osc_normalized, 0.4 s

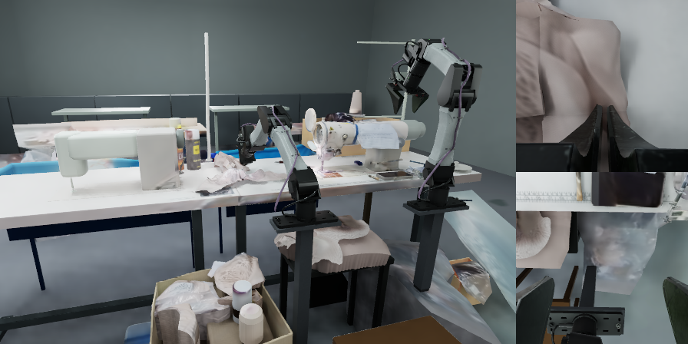R 275 -293 317, 49 0 -87, 3 -100 1, 86. L 658 301 29, 91 0 -42, 1 -100 1, 4. Camera -827 626 438, 92 -25 -29, -26 -97 0

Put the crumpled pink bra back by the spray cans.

[0.000, 0.000, 0.000, 0.000, 0.000, 0.000, -0.99, 0.000, -0.003, -0.003, -0.002, -0.002, 0.006, 0.89]
